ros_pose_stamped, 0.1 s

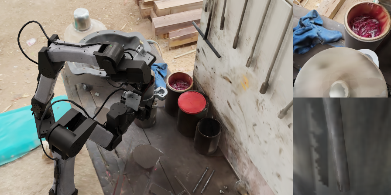R 394 66 171, 76 64 -3, 64 -77 -2, 75. L 393 63 280, 60 38 -70, 49 -87 -5, 74. Camera 104 -810 1290, 20 60 -77, 95 -32 0
right_pose: {position: {x: 0.3944, y: 0.0660, z: 0.1710}, orientation: {x: -0.677, y: -0.240, z: -0.651, w: 0.245}}
right_gripper: {position: 0.0751}
left_pose: {position: {x: 0.3930, y: 0.0632, z: 0.2799}, orientation: {x: -0.896, y: -0.224, z: -0.365, w: 0.121}}
left_gripper: {position: 0.0739}

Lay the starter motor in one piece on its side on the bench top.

right_pose: {position: {x: 0.3845, y: 0.0678, z: 0.2522}, orientation: {x: -0.601, y: -0.237, z: -0.725, w: 0.241}}
right_gripper: {position: 0.0345}
left_pose: {position: {x: 0.3828, y: 0.0706, z: 0.3316}, orientation: {x: -0.882, y: -0.233, z: -0.401, w: 0.090}}
left_gripper: {position: 0.0328}
